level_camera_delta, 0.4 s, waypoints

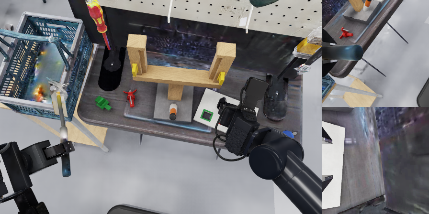R 221 778 279, 14 75 65, 95 9 -30, 49. L -235 648 118, 34 86 39, -85 45 -26, 19. Camera 857, 0 94 33, 100 0 0

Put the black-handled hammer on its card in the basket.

R522516522502507493501 L479493508497497504487
